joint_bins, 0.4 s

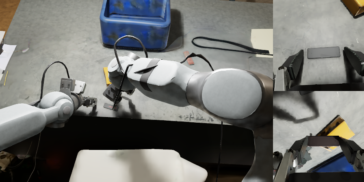R joints 47 89 -110 67 21 -6 -37, 683 19 75, 50 6 -86, 48 81 33, 62. L joints -25 -50 85 -85 -117 18 -30, 664 174 7, 57 -12 -81, -20 -98 0, 77. Camera 145 1 850, 55 -5 -83, -3 -100 4

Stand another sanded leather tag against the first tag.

122 127 138 130 78 145 125 131 128 128 128 128 128 128 128 194
